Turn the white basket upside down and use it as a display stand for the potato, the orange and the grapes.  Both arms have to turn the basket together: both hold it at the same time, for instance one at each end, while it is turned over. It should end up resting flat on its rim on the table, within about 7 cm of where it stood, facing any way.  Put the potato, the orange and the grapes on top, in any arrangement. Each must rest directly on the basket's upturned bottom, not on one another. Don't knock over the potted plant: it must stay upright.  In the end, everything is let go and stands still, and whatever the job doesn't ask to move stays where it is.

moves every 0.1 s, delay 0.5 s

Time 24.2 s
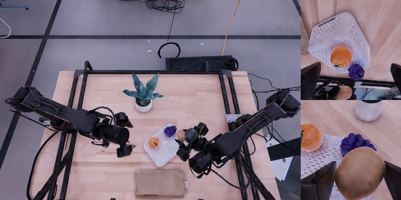C565 R532698293446567551568500573051 L485689295551585509483500598079

hold
hold
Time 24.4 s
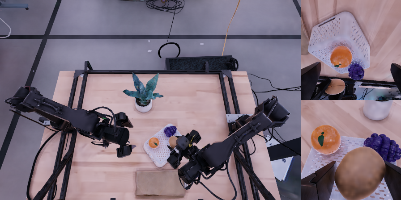C565 R526700290447567552570499571051 L485689295551585509483500598079

hold
hold
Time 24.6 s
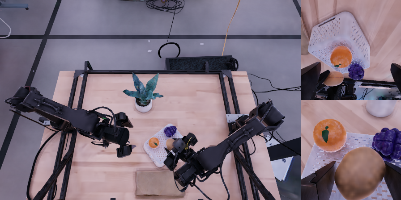C565 R524706289448567553570499571051 L485689295551585509483500598079

R500506500
R500512500
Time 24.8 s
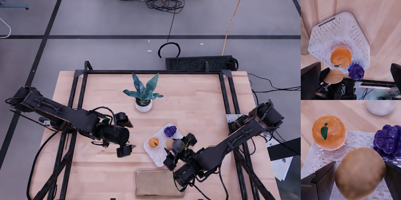C565 R524705289448567553570499571051 L485689295551585509483500598079

R500512500
R500509500
R500504500500500500518
R500502500500500500518
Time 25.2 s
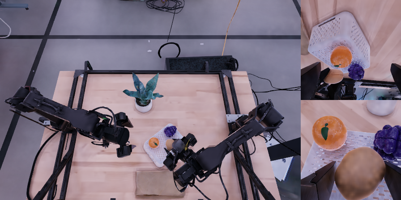C565 R524706289448567553571500571051 L485689295551585509483500598079

R500500500500500500513
hold
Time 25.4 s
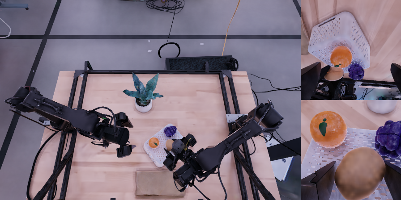C565 R524709289448567553571499571051 L485689295551585509483500598079

hold
hold
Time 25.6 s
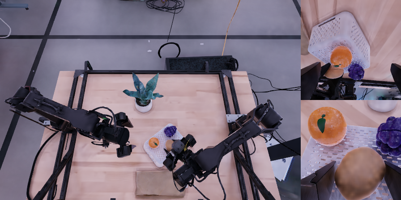C565 R524709289448567553571499571053 L485689295551585509483500598079

hold
R504488496
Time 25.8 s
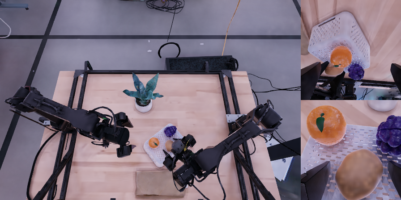C565 R524710289448567553571500571067 L485689295551585509483500598079

R509476492
R520468493500500501506
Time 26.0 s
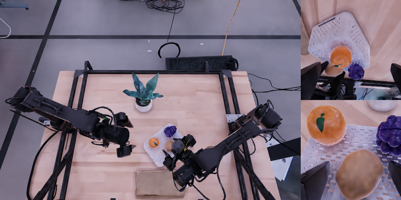C565 R524710289448567553571499571067 L485689295551585509483500598079

R529467497500500500506
R538472502500500500510
R543479507500500500507
R539487509500500500505
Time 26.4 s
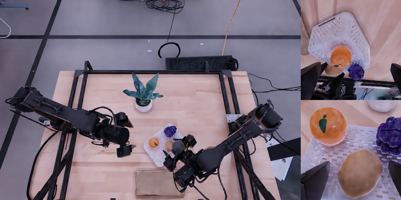C565 R525705287448567553570499571067 L485689295551585509483500598079

R533491509
R518496506
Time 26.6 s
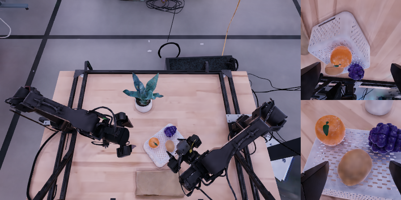C565 R531699286447567552570500571072 L485689295551585509483500598079

R506499503
hold
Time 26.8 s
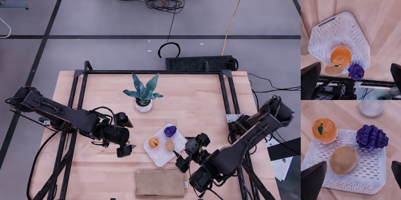C565 R539694288447567552570500571078 L485689295551585509483500598079

hold
hold
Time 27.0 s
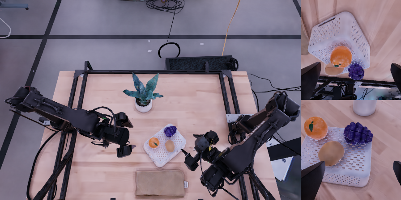C565 R546692289447567552570500571079 L485689295551585509483500598079

hold
hold
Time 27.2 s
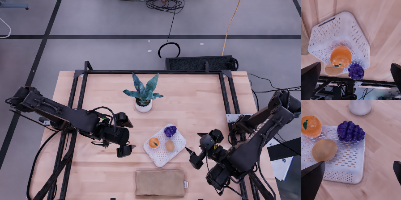C565 R547691290447567552571500571079 L485689295551585509483500598079

hold
hold
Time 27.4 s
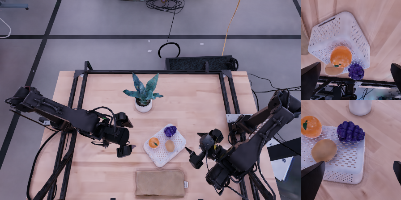C565 R547691290447567552571500571079 L485689295551585509483500598079

hold
hold
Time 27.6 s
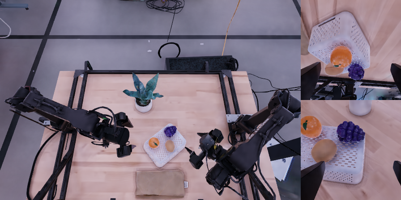C565 R547691290447567552571500571079 L485689295551585509483500598079

hold
hold
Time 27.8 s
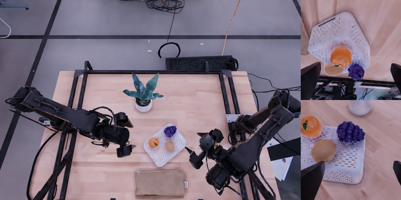C565 R547691290447567552571500571079 L485689295551585509483500598079

hold
hold
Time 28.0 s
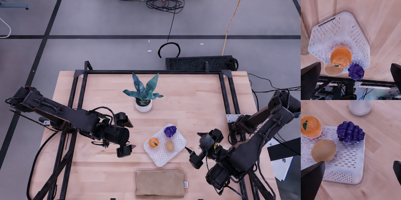C565 R547691290447567552571500571079 L485689295551585509483500598079

done
